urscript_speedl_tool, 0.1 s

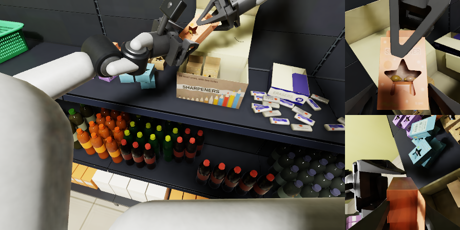R 81 169 498, -85 52 -1, 41 69 59, 28. L 43 198 477, 75 14 64, 59 29 -75, 63. Base. Camera 386, 0 73 69, 100 0 0

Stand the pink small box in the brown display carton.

speedl(in_tool([0.007, 0.048, -0.071, -0.04, -0.01, 0.05]), a=5) # right
rq_move(184) # right
speedl(in_tool([0.048, -0.006, -0.090, 0.00, 0.04, 0.03]), a=5) # left
rq_move(75) # left
set_base([0.000, 0.000, 0.00])
